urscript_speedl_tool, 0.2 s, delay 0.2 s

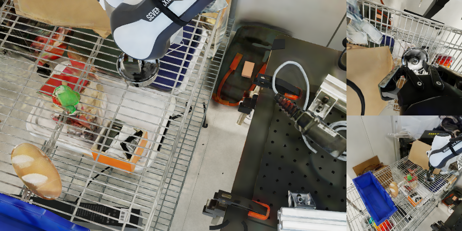R -83 789 514, -1 100 0, -3 0 -100, 52. Camera 842, 0 90 43, 100 0 0

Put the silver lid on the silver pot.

speedl(in_tool([-0.001, -0.001, -0.104, -0.01, -0.01, 0.00]), a=5)
rq_move(0)
